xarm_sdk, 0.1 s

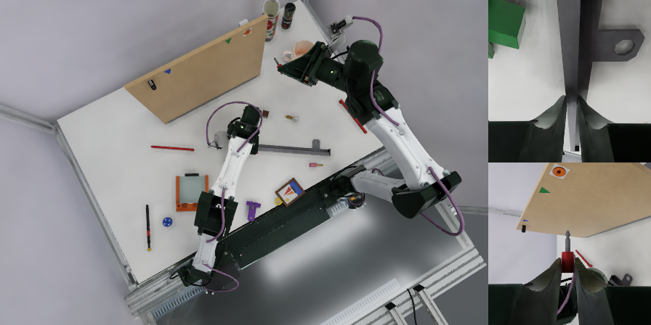R 403 -208 326, 87 42 -25, 0 -50 -87, 13. L 294 -63 22, 1 -2 -100, 83 -55 2, 12. Camera 166 55 958, 10 -6 -99, -49 -87 1
right.set_servo_cartesian([403.3, -208.4, 326.1, -106.2, -25.7, -56.8])
right.set_gripper_position(131)
left.set_servo_cartesian([293.7, -63.5, 22.1, 179.0, 0.5, 56.5])
left.set_gripper_position(118)

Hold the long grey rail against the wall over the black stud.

right.set_servo_cartesian([403.2, -208.4, 325.9, -106.2, -25.7, -56.8])
right.set_gripper_position(0)
left.set_servo_cartesian([292.0, -61.4, 42.7, 180.4, 0.0, 57.0])
left.set_gripper_position(0)
